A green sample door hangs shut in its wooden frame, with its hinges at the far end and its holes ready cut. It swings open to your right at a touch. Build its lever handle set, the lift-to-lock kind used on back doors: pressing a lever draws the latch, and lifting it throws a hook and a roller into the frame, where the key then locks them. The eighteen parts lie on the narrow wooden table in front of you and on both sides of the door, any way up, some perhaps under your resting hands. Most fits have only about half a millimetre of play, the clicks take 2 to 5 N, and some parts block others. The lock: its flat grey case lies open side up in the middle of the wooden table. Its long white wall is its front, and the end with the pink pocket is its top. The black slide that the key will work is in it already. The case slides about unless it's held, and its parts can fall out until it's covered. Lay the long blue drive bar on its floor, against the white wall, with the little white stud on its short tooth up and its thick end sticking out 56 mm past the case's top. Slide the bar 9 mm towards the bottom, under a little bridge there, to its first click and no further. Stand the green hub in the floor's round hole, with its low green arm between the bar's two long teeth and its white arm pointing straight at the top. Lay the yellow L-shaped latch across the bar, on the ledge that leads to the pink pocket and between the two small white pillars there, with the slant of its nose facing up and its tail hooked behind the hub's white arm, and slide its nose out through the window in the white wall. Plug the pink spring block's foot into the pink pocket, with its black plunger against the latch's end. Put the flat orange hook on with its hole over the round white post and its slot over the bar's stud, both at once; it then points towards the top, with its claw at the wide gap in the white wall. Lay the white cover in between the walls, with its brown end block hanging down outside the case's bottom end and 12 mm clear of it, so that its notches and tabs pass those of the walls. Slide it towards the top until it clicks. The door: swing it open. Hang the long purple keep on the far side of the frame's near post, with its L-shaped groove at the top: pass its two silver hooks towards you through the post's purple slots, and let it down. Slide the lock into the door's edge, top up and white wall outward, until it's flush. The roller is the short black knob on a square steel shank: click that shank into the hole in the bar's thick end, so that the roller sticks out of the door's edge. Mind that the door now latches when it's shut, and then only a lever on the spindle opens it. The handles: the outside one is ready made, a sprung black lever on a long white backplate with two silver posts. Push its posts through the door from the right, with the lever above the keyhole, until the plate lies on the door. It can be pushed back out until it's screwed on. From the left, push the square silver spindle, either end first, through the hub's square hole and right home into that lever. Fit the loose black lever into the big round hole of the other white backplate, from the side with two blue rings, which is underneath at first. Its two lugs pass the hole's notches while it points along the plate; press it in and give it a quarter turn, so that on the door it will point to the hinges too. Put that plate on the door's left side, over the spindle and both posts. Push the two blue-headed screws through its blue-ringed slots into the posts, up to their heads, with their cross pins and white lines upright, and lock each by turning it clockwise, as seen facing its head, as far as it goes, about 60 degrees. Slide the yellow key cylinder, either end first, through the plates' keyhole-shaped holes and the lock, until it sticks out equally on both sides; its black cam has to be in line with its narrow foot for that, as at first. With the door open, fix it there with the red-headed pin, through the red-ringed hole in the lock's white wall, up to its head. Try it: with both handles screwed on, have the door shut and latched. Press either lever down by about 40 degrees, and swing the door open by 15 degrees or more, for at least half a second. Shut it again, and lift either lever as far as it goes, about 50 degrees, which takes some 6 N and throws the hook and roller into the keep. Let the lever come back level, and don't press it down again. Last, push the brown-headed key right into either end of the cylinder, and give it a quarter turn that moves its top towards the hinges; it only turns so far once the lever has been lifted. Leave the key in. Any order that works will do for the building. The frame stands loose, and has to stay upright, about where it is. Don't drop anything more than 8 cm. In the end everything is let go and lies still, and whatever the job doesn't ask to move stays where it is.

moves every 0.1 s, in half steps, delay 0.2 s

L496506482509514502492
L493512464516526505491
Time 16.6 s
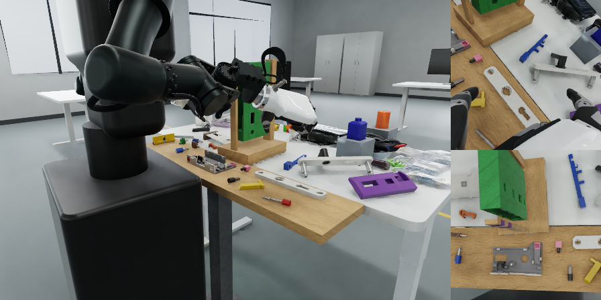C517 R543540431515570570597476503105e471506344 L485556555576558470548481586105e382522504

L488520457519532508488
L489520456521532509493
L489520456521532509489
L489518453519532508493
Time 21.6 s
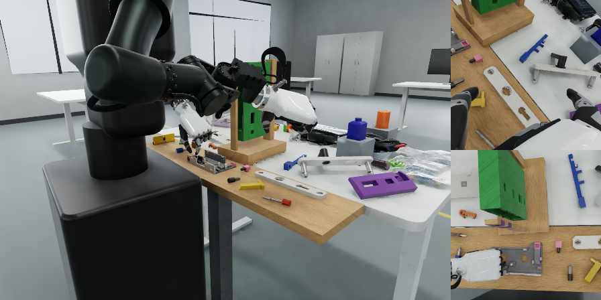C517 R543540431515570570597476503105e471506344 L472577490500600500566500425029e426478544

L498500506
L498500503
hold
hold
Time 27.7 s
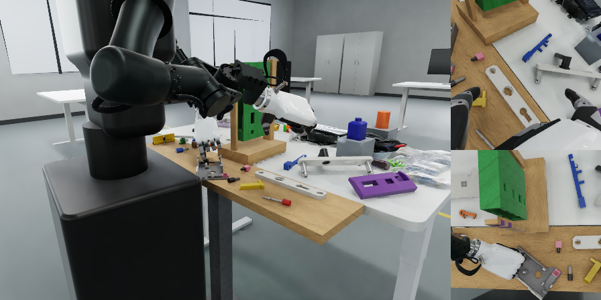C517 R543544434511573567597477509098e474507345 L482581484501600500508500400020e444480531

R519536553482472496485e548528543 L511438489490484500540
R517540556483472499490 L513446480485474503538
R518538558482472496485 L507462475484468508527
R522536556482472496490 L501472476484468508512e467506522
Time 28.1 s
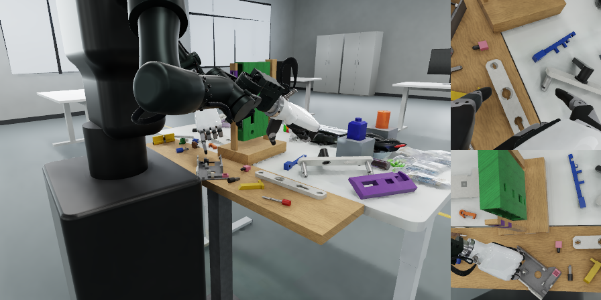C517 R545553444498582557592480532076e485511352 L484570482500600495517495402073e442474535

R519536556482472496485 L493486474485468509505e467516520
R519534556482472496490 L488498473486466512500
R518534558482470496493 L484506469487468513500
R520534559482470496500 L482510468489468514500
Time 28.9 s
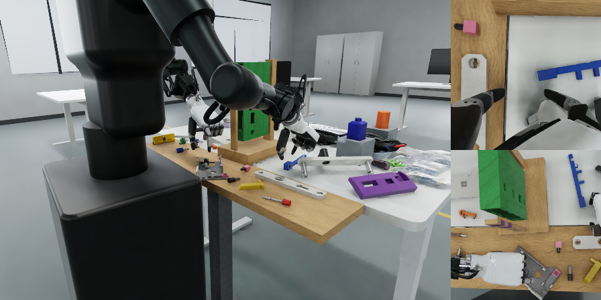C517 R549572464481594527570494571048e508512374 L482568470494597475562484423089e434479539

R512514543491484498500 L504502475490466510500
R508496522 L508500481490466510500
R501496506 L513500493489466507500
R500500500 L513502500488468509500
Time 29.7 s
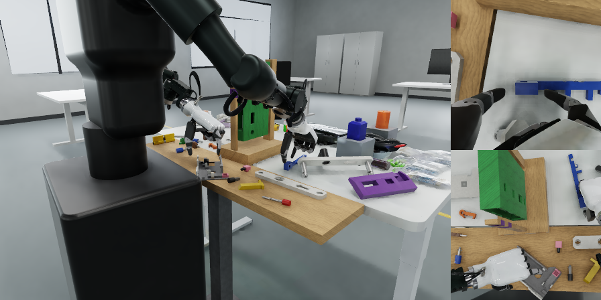C517 R552577473479597515559500581048e515510387 L485569466497591459593488466089e429489538

L508516532493466509500
L506516531495472509500
L503514525495478509500
L504510521496484505500
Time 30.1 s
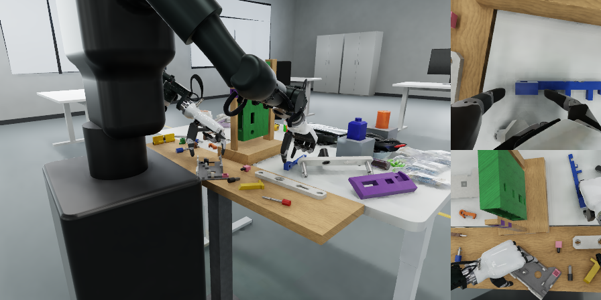C517 R552577473479597515559500581048e515510387 L487571471501589454599493489089e426493538

L502510520498486503500
L500508516499488504500
L500506513499490504500
L500506513498492503500
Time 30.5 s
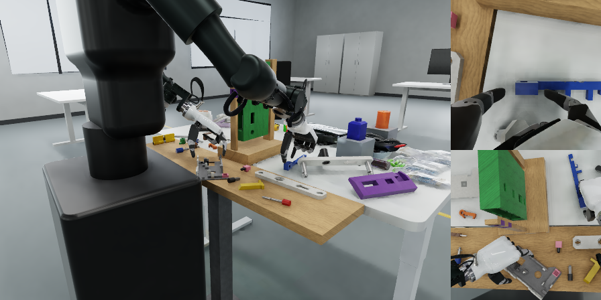C517 R552577473479597515559500581048e515510387 L488573475503587452600497501089e424494538

L500506513498492503500
L502508514499490504500
L503504510500492503500
L502502504
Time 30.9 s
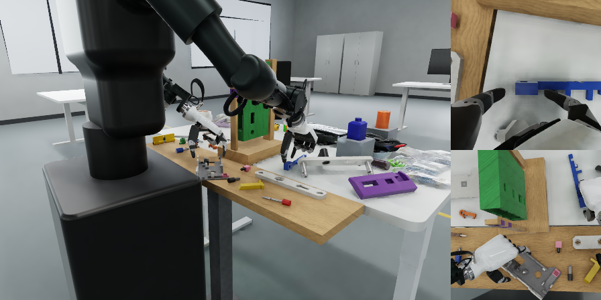C517 R552577473479597515559500581048e515510387 L488575477503587451600500507089e423495538

hold
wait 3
L500506500
L498512499
L498514499
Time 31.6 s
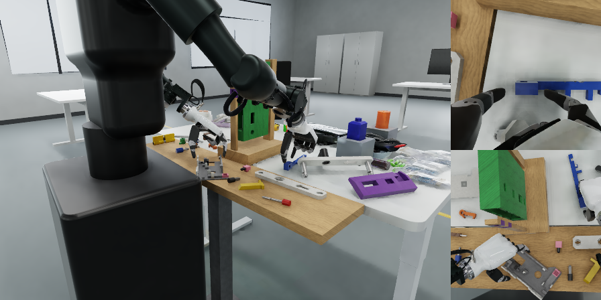C517 R552577473479597515559500581048e515510387 L488575478504587451600501509089e423495538

L498510499
L498510499
L498512496
L497514498500502500500
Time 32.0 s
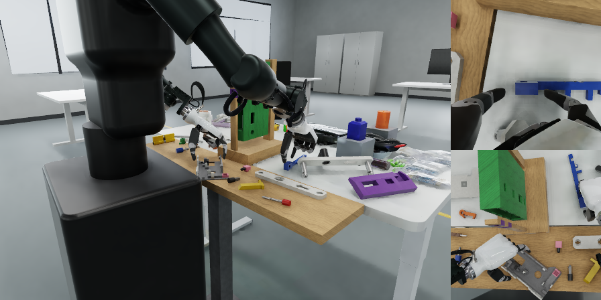C517 R552577473479597515559500581048e515510387 L488577478504587451600501510089e423496537

L500514497
L498514499
L500508497
hold
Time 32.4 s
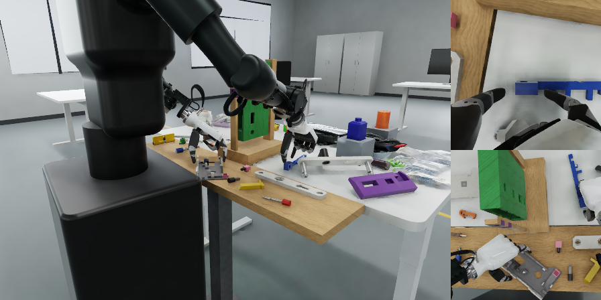C517 R552577473479597515559500581048e515510387 L488580477504587451600501509089e423498536

hold
hold
hold
L499500502500502500460
L499500502500502500460
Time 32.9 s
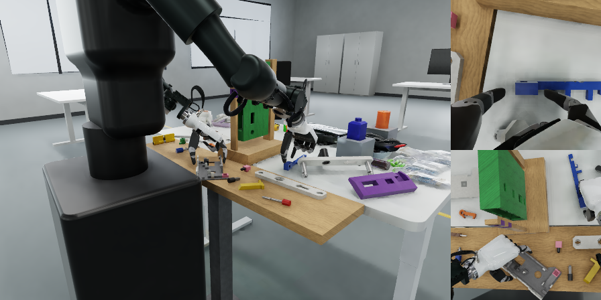C517 R552577473479597515559500581048e515510387 L488580477504587451600501509090e423498536

L500502503500500500460
L500502503500500500460
L500500503500500500460
hold
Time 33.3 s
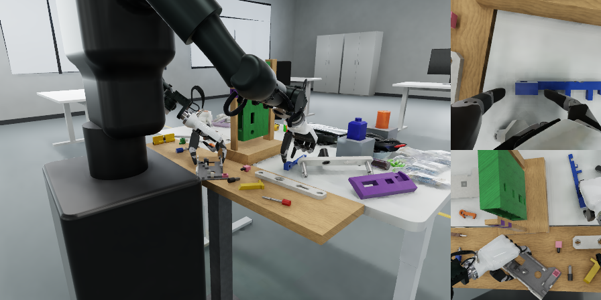C517 R552577473479597515559500581048e515510387 L488580477503587450600501508081e423498536

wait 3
R500506503
R500510503
R500512500
R500510500
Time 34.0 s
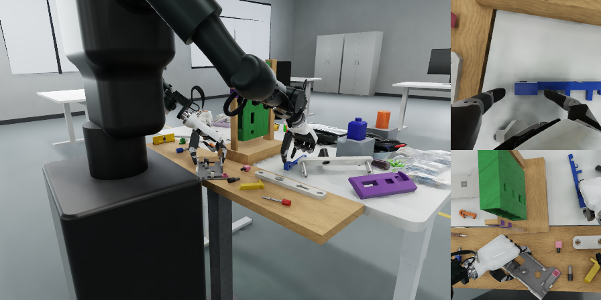C517 R552577473479597515559500581047e515510388 L488580477503587450600501508081e423498536

R500512500
R499512502
R499514502
R499510502
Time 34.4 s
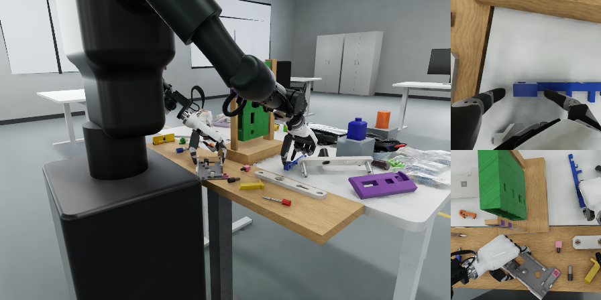C517 R552579473479597515559500581047e515510389 L488580477503587450600501508081e423498536

R500510500
R500510500
R498510499
R497506500
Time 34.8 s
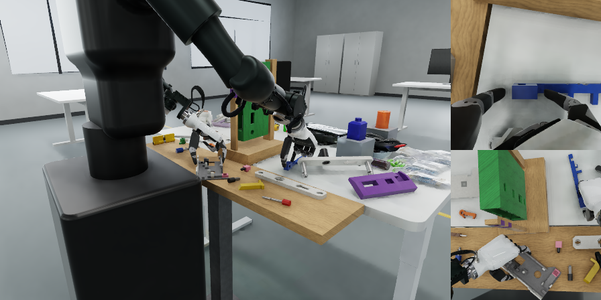C517 R552581473479597515559500581047e514510390 L488580477503587450600501508081e423498536

hold
hold
hold
hold
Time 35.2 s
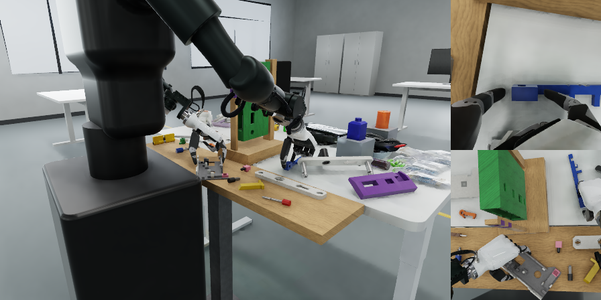C517 R552582473479597515558500581047e514511390 L488580477503587450600501508081e423498536

hold
R500502500500500500460
R500500500500500500460
R500500500500500500476
R500500500500500500476
R500500500500500500476
